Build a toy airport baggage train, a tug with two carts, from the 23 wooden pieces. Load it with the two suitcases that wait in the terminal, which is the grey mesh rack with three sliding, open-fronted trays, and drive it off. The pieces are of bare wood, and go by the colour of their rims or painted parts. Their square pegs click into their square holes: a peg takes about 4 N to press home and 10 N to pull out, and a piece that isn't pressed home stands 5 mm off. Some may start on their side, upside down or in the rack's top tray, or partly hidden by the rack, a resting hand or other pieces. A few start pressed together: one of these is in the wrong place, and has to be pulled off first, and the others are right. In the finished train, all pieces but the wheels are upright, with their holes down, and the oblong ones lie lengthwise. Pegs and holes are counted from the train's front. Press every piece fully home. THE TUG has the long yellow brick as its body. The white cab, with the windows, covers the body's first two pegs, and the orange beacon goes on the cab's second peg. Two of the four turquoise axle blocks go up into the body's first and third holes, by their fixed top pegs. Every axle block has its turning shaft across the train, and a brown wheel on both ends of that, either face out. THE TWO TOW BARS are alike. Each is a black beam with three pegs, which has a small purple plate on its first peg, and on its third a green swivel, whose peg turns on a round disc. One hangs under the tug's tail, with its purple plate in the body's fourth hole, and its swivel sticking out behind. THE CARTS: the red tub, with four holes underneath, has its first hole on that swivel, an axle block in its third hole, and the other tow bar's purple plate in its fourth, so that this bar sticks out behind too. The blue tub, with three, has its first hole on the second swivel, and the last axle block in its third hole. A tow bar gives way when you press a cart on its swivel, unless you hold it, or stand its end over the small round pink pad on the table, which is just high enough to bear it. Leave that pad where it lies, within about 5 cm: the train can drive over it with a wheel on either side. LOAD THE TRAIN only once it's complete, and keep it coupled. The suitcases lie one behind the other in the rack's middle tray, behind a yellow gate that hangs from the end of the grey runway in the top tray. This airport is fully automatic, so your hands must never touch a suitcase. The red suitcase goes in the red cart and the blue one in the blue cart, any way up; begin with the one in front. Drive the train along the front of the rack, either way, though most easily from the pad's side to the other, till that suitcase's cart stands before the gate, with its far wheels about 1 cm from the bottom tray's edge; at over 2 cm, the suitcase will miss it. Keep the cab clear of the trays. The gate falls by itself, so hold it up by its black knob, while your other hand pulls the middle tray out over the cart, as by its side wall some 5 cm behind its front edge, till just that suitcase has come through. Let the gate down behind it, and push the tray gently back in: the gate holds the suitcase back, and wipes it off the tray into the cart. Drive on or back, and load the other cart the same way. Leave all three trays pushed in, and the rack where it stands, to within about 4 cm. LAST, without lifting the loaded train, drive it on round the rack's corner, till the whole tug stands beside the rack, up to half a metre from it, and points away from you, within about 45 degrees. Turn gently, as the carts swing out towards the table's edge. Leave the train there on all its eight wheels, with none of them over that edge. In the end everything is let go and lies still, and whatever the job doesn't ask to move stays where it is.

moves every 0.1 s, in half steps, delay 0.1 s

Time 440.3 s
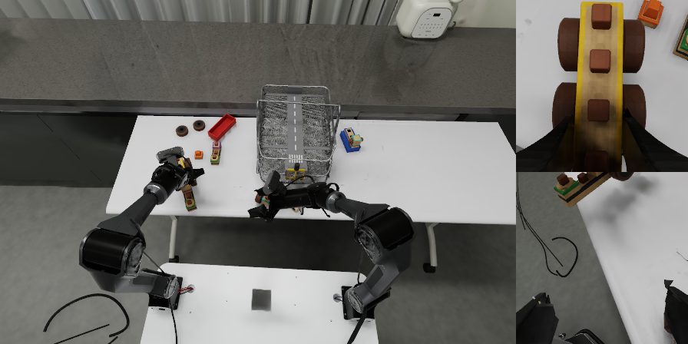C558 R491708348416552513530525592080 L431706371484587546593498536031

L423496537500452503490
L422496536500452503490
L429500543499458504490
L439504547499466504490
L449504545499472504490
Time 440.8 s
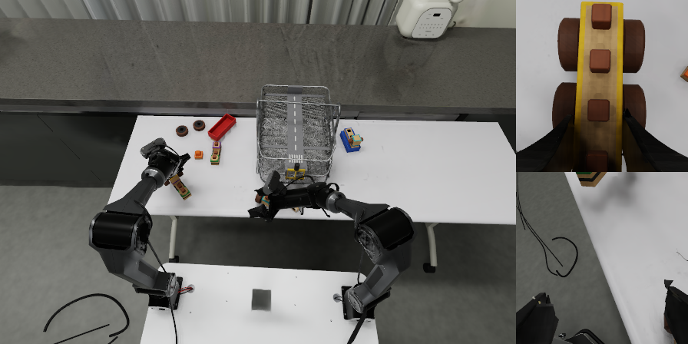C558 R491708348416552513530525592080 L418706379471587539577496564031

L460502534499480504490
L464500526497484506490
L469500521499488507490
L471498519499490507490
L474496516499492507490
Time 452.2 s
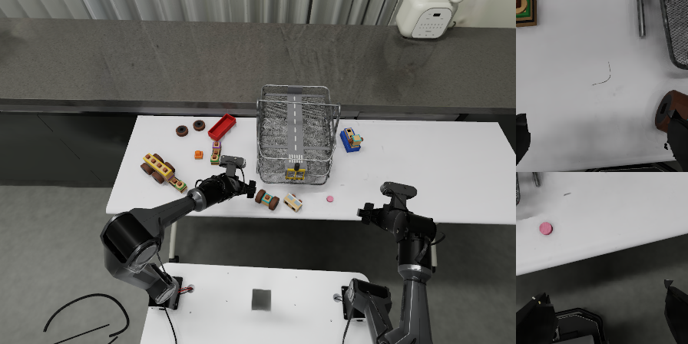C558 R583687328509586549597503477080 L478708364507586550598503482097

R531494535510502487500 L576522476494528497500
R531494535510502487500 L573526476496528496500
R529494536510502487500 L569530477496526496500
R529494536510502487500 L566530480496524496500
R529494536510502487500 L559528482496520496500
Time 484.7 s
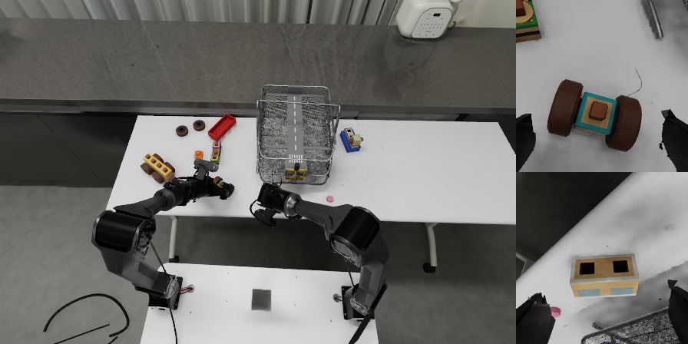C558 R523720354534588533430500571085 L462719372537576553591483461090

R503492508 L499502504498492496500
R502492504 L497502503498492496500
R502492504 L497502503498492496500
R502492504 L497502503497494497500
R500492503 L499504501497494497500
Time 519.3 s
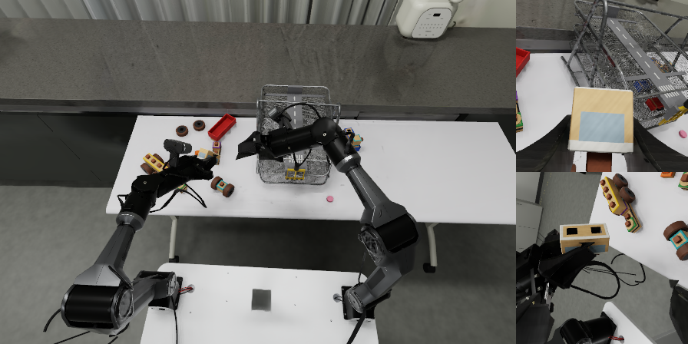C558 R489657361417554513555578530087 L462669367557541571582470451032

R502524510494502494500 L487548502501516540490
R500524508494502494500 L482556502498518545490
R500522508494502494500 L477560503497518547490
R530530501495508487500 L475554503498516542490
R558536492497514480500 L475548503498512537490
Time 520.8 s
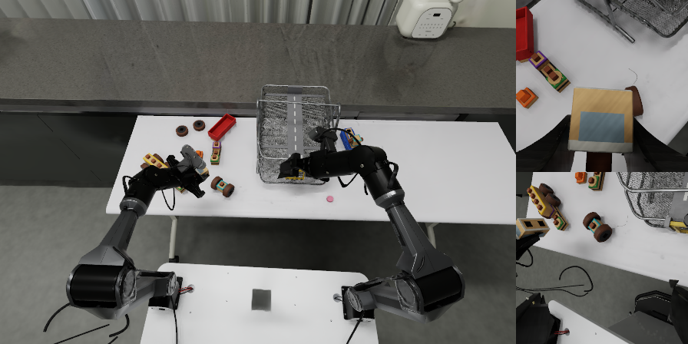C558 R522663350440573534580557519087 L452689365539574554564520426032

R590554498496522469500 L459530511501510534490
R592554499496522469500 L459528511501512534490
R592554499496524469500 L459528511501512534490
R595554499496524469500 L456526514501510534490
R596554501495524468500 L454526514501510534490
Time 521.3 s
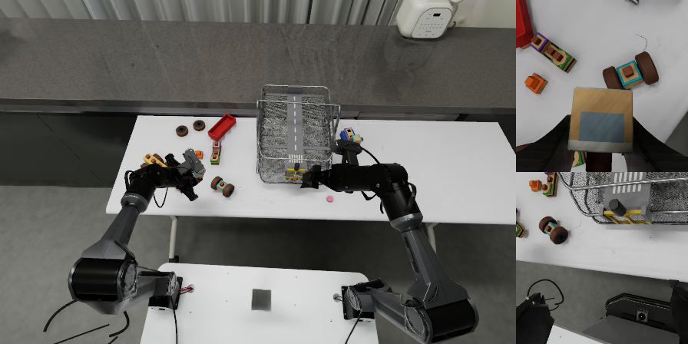C558 R538667344456579543589544510087 L446693365529582550551530420032

R596552501494522469500 L455524515501510534490
R598552499494524469500 L454522514502512535490
R599552498495524468500 L454520514502514535490
R599552498495522468500 L454518514502514535490
R602552500495522465500 L452516515502514535490
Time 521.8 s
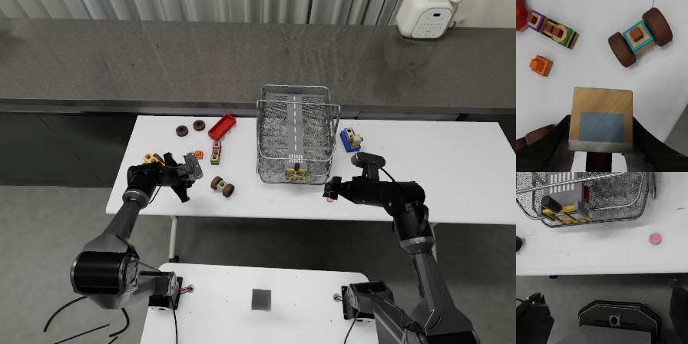C558 R555671339474583550595531498087 L440697366517587546537538415032

R605550500495522465500 L451514517502514535490
R603548502495520465500 L452514518502514535490
R605552503496520466500 L450512518502514535490
R605558503495520468500 L448510520501514537490
R601560505496520469500 L450508518502514535490
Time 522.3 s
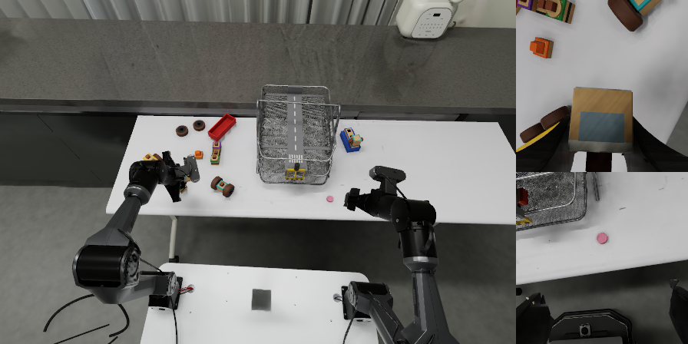C558 R570677334493584554598516487087 L433699367505590543522541412032

R598562502494518469500 L442506520502518541490
R596560498494518469500 L437506520501520545490
R575546502491512475500 L430502524500522550490
R553532509491506480500 L428498526500524552490
R537522513491504486500 L430492527500524552490
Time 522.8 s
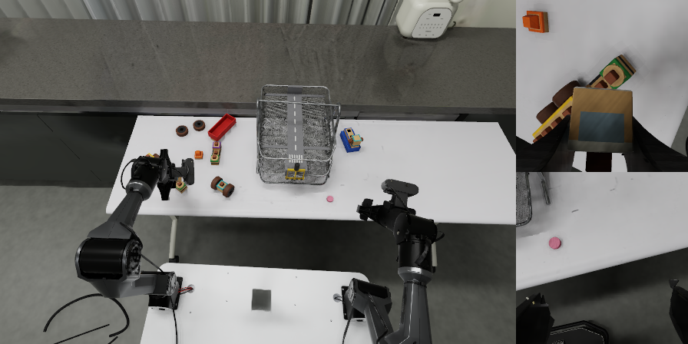C558 R583685330509582556597505477087 L423700369489590541502542409032

R533522515490504488500 L430488527498524554490
R533522515488504489500 L431484529498524554490
R532522516490504490500 L431482531498526554490
R530522515490502490500 L433480538498526554490
R530522515490504490500 L435476545497526555490
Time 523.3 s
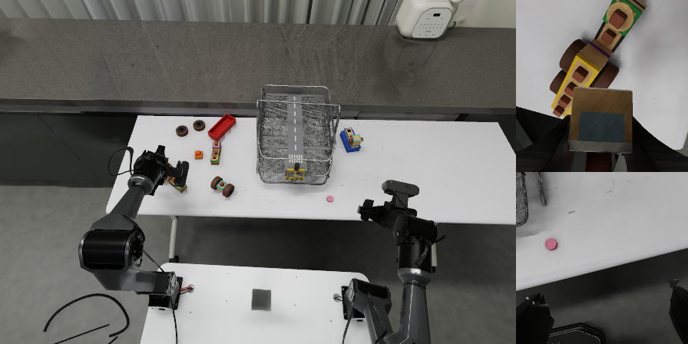C558 R584685330510582557597504477087 L412698373469586541479536409032

R530520515490502490500 L436478561497526555490
R529520516488504492500 L440478572497526555490
R527520515488504492500 L444478579497528555490
R526520516488504492500 L447476579497528555490
R526520516488502492500 L460476559500524544490
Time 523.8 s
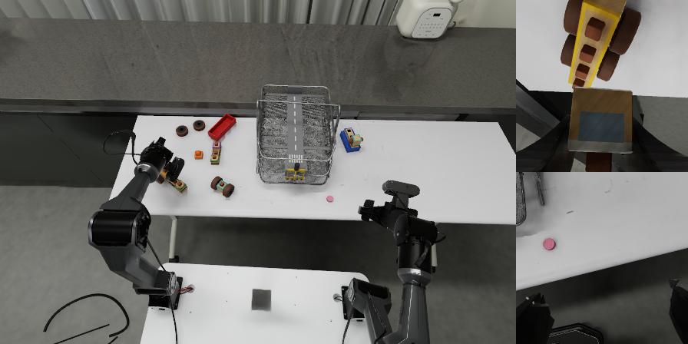C558 R584685330511582556597503477087 L402697385450575543457522412032

R526520516488502492500 L466474553501522540490
R526520516488504492500 L472472550502520538490
R527520515488504492500 L473472552502520535490
R526520516488504492500 L476472546502520532490
R527520515488502492500 L481470534504518528490
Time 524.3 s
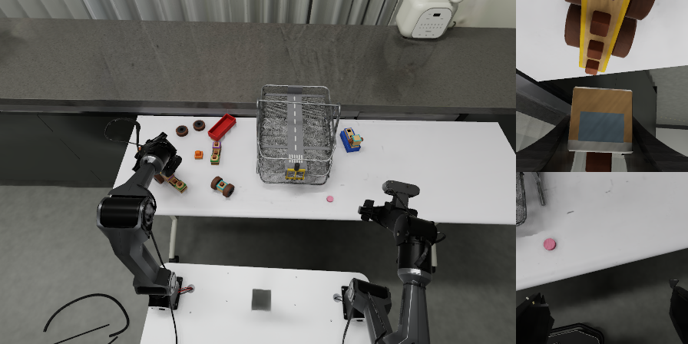C558 R584685330511582557597503477087 L398698393443569545449513415032

R527520515488502492500 L484470532503516525490
R527520515488502492500 L484470529503516525490
R529520516488504492500 L482468530503516525490
R527520515488504492500 L484468529502516527490
R527520515488504492500 L482468530504516528490
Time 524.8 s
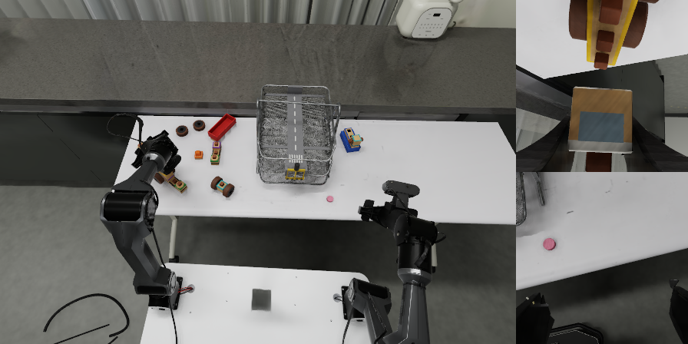C558 R584685330511582557597503477087 L396698397441565547444509417032

R526520516488504492500 L485466527503514525490
R526520516488504492500 L488466522505512521490
R526520516488504492500 L490464516505510518490
R529520516488504492500 L490466513505510518490
R529520516488502492500 L490466510505510518490
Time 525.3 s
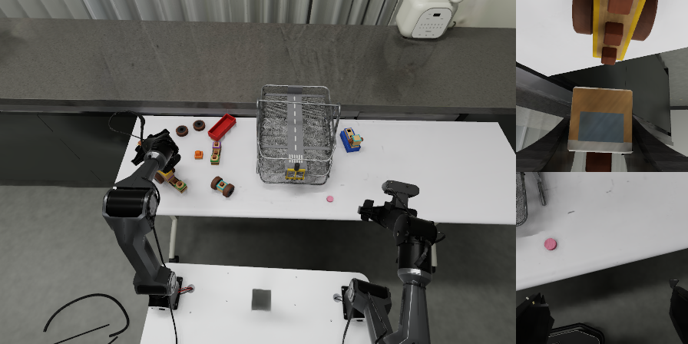C558 R584685330510582557597504477087 L396698399440563548442507419032

R529520516490502490500 L489466509505510518490
R529520516488504492500 L490466510505510518490
R527520515488504492500 L490468510503510517490
R527520515488504492500 L490468507505510515490
R526520516488504492500 L490468507503510517490
R526520516488502492500 L492468509503510517490
R526520516488504492500 L492468509503510517490
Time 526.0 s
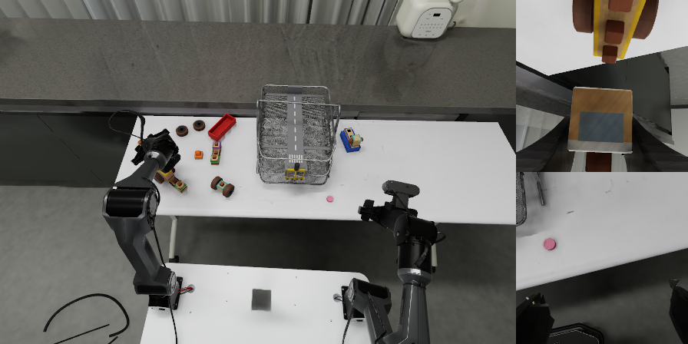C558 R584685330511582557597503477087 L396698399439563549442506419032

R527520515488502492500 L492468509503510517490
R527520515488504492500 L492468509503510517490
R527520515488502492500 L492468509503510517490
R529520516488504492500 L490470507505508515490
R527520515488504492500 L492474506505508513490
R527520515488504492500 L494478503503506508490
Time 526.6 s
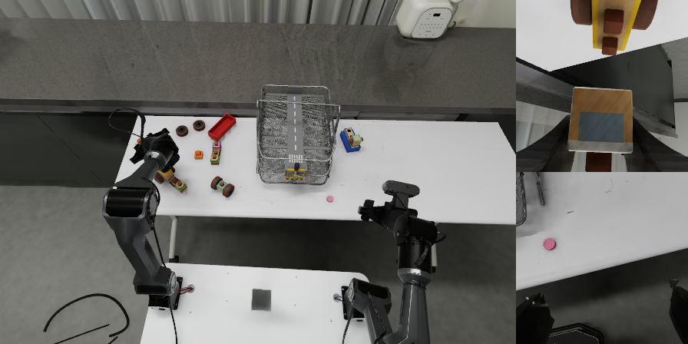C558 R584685330511582557597503477087 L395696400438560550439504421032

R526520516488504492500 L496482502503504506490
R526520516488502492500 L496482502503504506490
R526520516488502492500 L496482502503502506490
R527520515488502492500 L496484502502502507490
R529520516488504492500 L496484502502502507490
R529520516488504492500 L494484500502502507490
R527520515488504492500 L494484500502502507490
R527520515488504492500 L494484500502502507490
R527520515488504492500 L494484500502502507490
R526520516488502492500 L494484500502502507490
R526520516488502492500 L494484500503502506490
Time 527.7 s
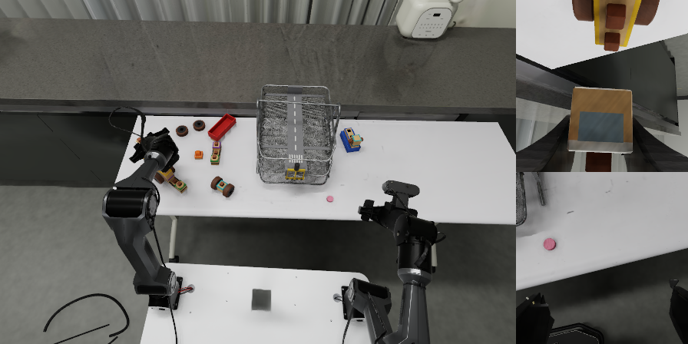C558 R584685330511582556597503477087 L395696401438559551438504421032

R524516515491502492500 L496488499
R523516514491502492500 L497494497
R523516514491502492500
R523516514491502495500
R520516514491502495500
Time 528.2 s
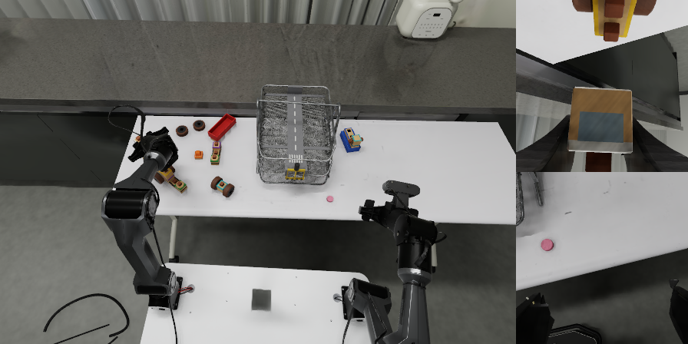C558 R585685330512582556597502477087 L395694401438558553438503422032

R520516514491502495500
R520516514491502495500
R520516514491502495500
R520516514491502495500 L503510500
R520516514491502495500 L504520501499498501490
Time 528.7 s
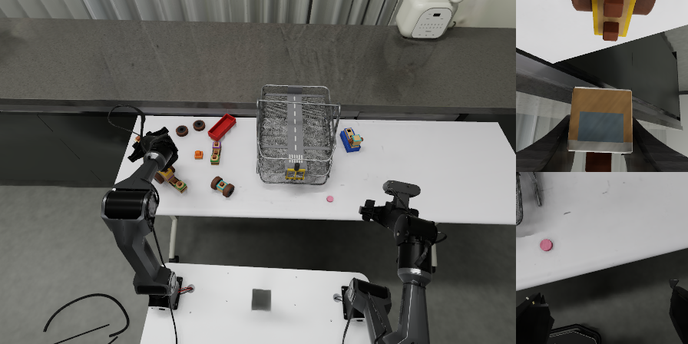C558 R585685330512582556597502476087 L394694401437558553438504422032

R520516514491502495500 L503532500499496504490
R520516514491502495500 L501542499497494506490
R517512511494502494500 L500548494497494506490
R513508507496502496500 L498544493494494506490
R509504503 L496536493496494504490
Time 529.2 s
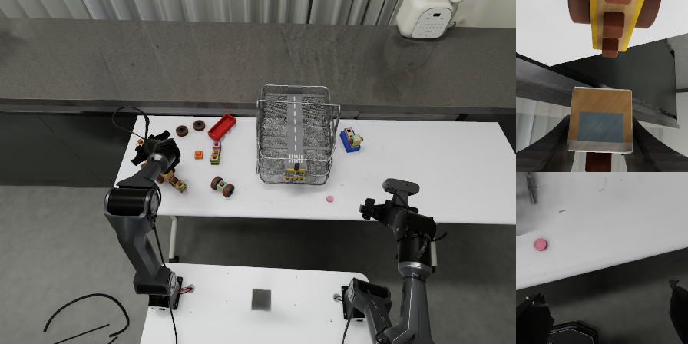C558 R586686332513583554597500476087 L395699400436556552439504421032

R504502501 L496530493496494504490
R504500501 L496528493496494504490
R504500501 L497526494494494506490
L494526494496494504490
L494526492496496504490
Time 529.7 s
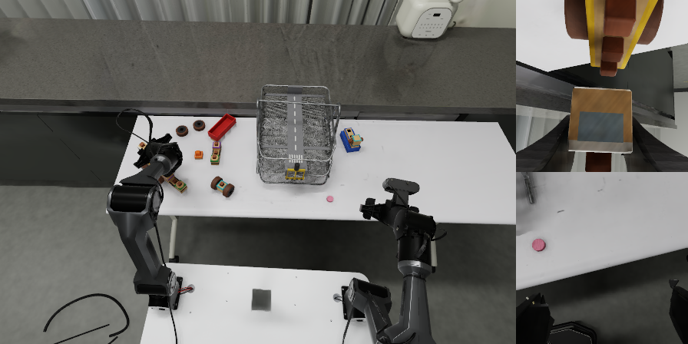C558 R587687332513583554597500476087 L395703400435555552440504420032

L494520492496496504490
L494516494496496504490
L496514496494496503490
L494512494494496503490
L496510496494496503490
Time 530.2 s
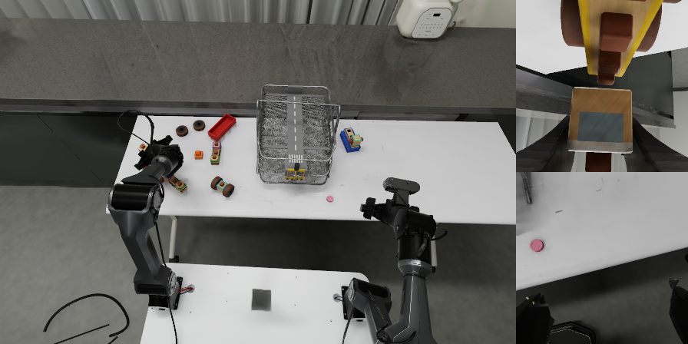C558 R587687332514583553597499476087 L395704400434555551440503420032

L497510494494496503490
L497510494496496504490
L496510496497496503490
L494510494494496503490
L494510494494496503490
L494510494494496503490
L496510493494496503490
L494510494494496503490
L494510494494496503490
L494510494496496502490
L496510493496496502490
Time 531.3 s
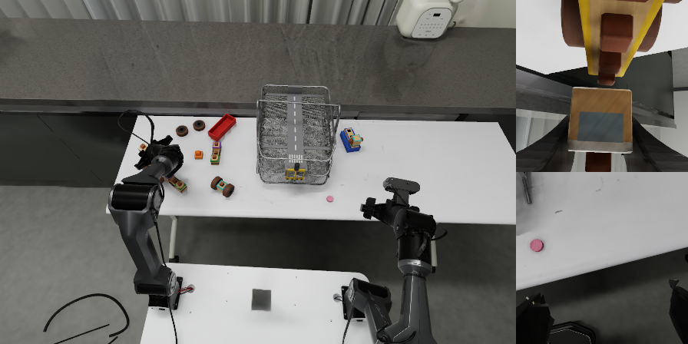C558 R587687332514583553597499476087 L395704400434555551440503420031

L494510494496496502490
L494510494494496503490
L494510494494496503490
L494510494496496502490
L494510494496496502490
L494510494496496502490
L494510494494496503490
L496510493494496503490
L494510494496496502490
L494510494496496502490
L494510494496496502490
L494510494494496503490
L496510493494496503490
L494510494496496502490
L494510494496496502490
L494510494496496502490
L494510494494496503490
L494510494494496503490
L494510494496496502490
L494510494496496502490
L494510494496496502490
L496510493494496503490
L496510493494496503490
L494510494496496502490
L494510494496496502490
L494510494496496502490
L494510494494496503490
L494510494494496503490
L494510494496496502490
L494510494496496502490
L494510494496496502490
L496510493494496503490
L496510493494496503490
L494510494494496503490
L494510494496496502490
L494510494496496502490
L494510494496496502490
L494510494494496503490
L494510494494496503490
L494510489493494504490
L493510485492490503490
L494512486492490503490
L495514487493492504490
L494514492494494503490
L494514492494494503490
L494514492496494504490
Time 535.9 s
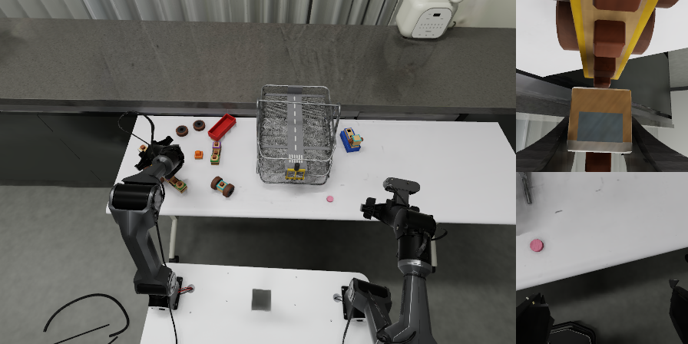C558 R587687332514583553597499476087 L395705399433556550441501419031

L494512492496494504490
L494512492496494504490
L494510492494494503490
L493510490494494503490
L493510490493494504490
L493510490494494503490
L493510490496494504490
L494510492496494504490
L494510492494494503490
L493510490493494504490
L493510490493496504490
L494510492493494504490
L494510492494494503490
L494510492496494504490
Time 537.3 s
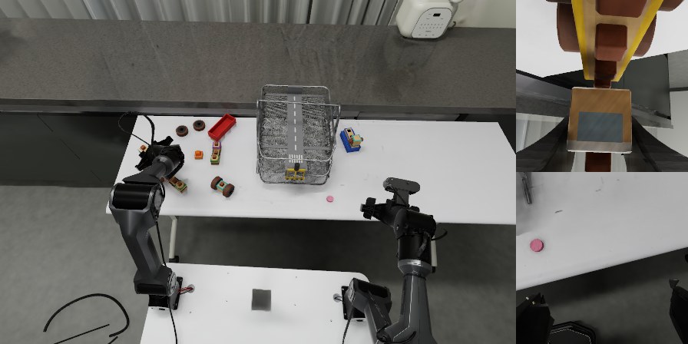C558 R587687332514583553597499476087 L395705399433556550441502419031

L494510492496494504490
L494510492494494503490
L493510490494494503490
L494508492496496504490
L494508492496494504490
L493510490494494503490
L493510490494494503490
L493508490496496504490
L494508492496496504490
L494510492494494503490
L493508493494494503490
L493508493496496504490
L491508492494494503490
L491508489493494504490
L491510489493494504490
L491512492493494504490
L491514492494494503490
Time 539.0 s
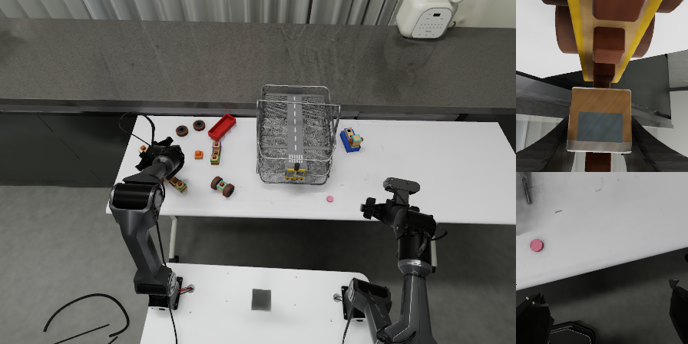C558 R587687332514583553597499476087 L395706399433556549441501419031

L491514492494494503490
L491512492496494504490
L491512492496494504490
L491512492496494504490
L493510490496494504490
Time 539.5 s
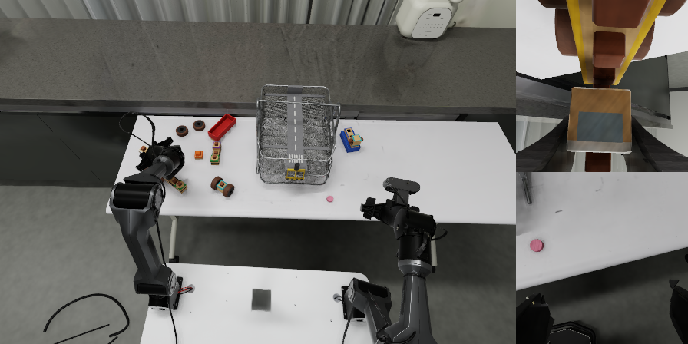C558 R587687332514583553597499476087 L395706399433556549441501419031

L491510489493494504490
L491510489493494504490
L493510490493494504490
L493510490496494504490
L491510489496494504490
L491510489493494504490
L493510490493494504490
L491510492493494504490
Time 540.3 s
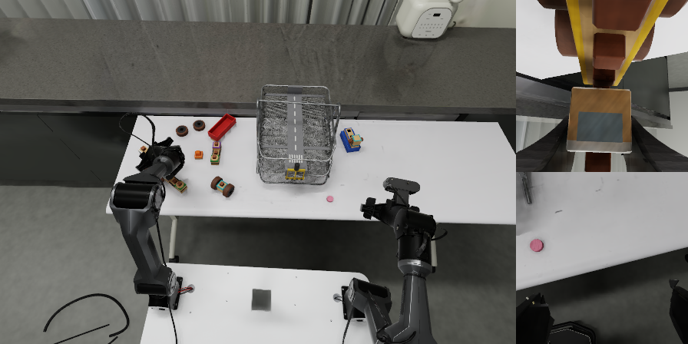C558 R587687332514583553597499476087 L395706399433556549441501419031

L491510492496494504490
L493508490496494504490
L493508490496494504490
L491508492496494504490
L493508490496494504490
L493508490496494504490
L491508492494494506490
L493508490494494506490
L493508490494494506490
L491508492494494506490
L491508492494496503490
L493508490494496503490
L491506492496494504490
L494508492496494504490
L493508490496494504490
L491508492496496504490
L491508492496496504490
L491508492494494503490
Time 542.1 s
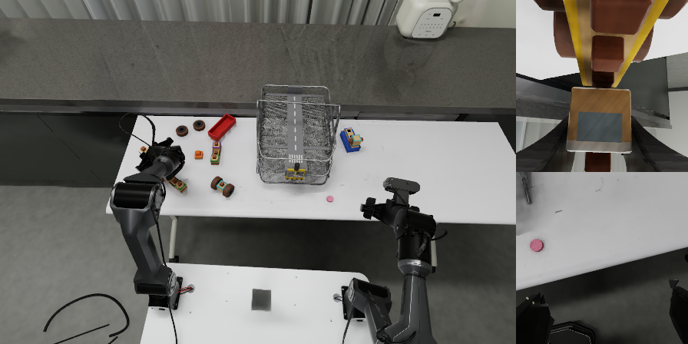C558 R587687332514583553597499476087 L394707399433556549442501419031

L493508490494494503490
L491508492494494503490
L491508492496494504490
L493508490496494504490
L493508490494494503490
L493508490494494503490
L491508492494494503490
L491508492496494504490
L493508490496494504490
L493508490494494503490
L491508492494494503490
L491508492494494503490
L493508490496494504490
L491508492496494504490
L493508490494494503490
L493508490494494503490
L491508492496494504490
L491508492496494504490
L493508490494494503490
L493508490494494503490
L491508492496494504490
L491508492496494504490
L493508490494494503490
L493508490494494503490
L490508490496496504490
L488508492496498504490
L488510492494498506490
L491512492496498504490
L493512493
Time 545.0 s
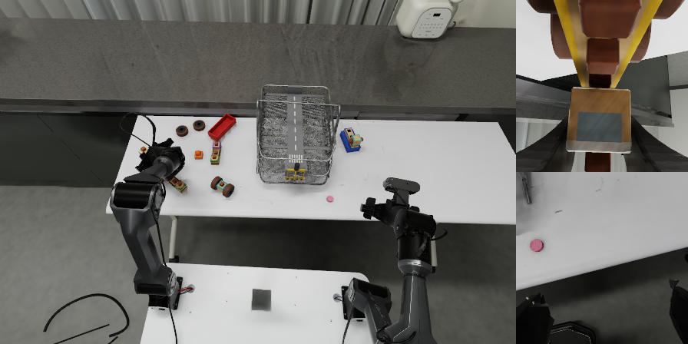C558 R587687332514583553597499476087 L394707399433555549441499420031

L493512493
L493512493
L493514493
L493514493494496503490
L493514493494496503490
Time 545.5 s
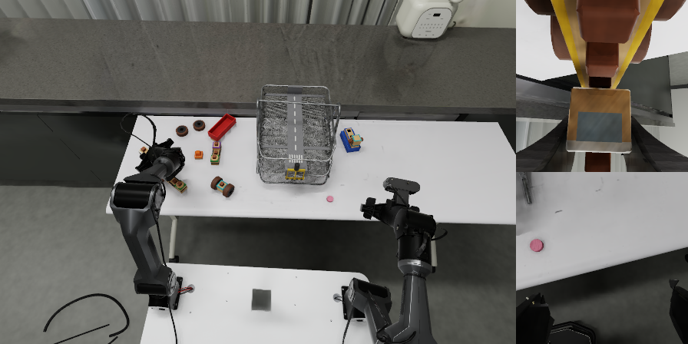C558 R587687332514583553597499476087 L394707399433555550440500420031

L493514493494496503490
L493514493494496503490
L493512493494496503490
L493512493496496502490
L493508493
L493508493
L493508493
L493508493
L493508493
L494506494
L494506494
L494506494
L494506494
L494506494
L494506494
L494506494
L494506494
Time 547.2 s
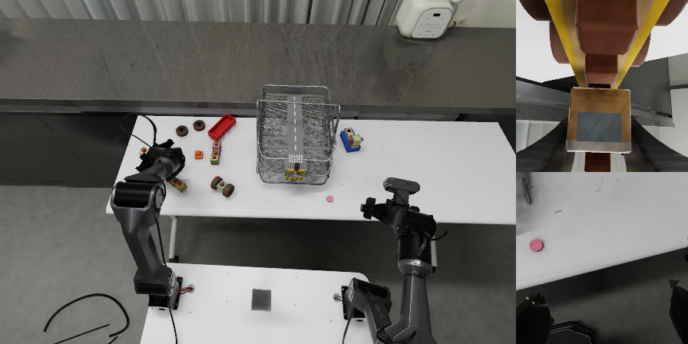C558 R587687332514583553597499476087 L394708399433555549440499420031

L494506494
L496506493
L497506494
L499502499500502500490
L502498504501504499490
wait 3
L503500503
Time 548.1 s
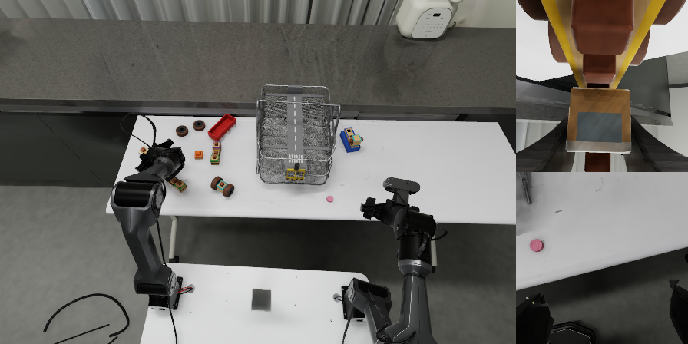C558 R587687332514583553597499476087 L394708399432555549441499419031

L506502503
L507502504
L509504503
L509506503
L509506503
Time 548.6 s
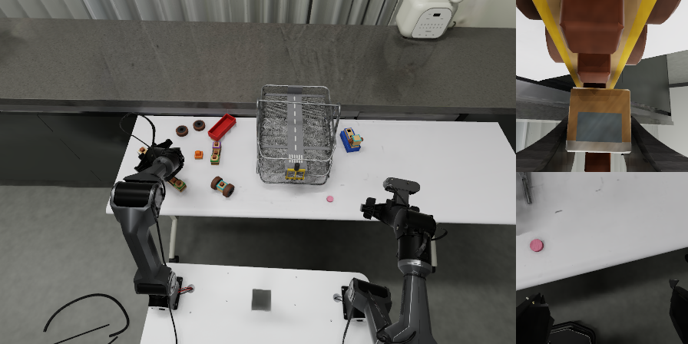C558 R587687332514583553597499476087 L393708399432554549441498419031

L509508503
L509510503
L509510503
L509510503
L510510501
